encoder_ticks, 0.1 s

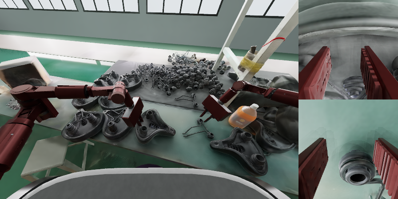R joints -6 36 -13 -80 111 70 94, 471 -404 18, -10 33 -94, -96 -28 1, 40. L joints 4 72 5 -101 -91 70 -155, 411 55 61, -7 -27 -96, 96 -29 1, 25. Base. Camera 60 -1 648, 69 0 -72, 0 -100 0
1983,2458,1903,1133,3306,2848,3113,40,2097,2864,2100,899,1008,2841,289,25,0,0,2048

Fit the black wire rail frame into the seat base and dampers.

2001,2450,1906,1128,3311,2868,3113,54,2098,2865,2101,901,1009,2840,289,25,0,0,2048
